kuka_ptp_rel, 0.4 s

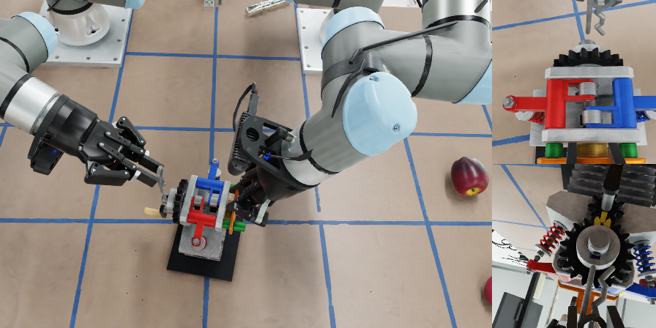R joints 81 -78 122 -153 -30 -266, 561 -92 232, 28 83 -48, -95 18 -25, 23. L joints -97 -112 -86 -73 63 94, 596 45 213, -8 -46 -88, -98 18 -1, 25. Camera 866 18 799, -50 6 -87, 2 100 6

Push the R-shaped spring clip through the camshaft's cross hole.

R: PTP_REL {A1 0.07, A2 2.02, A3 1.10, A4 -4.96, A5 1.62, A6 0.97}
R: GRIP(11.6)
L: GRIP(11.7)
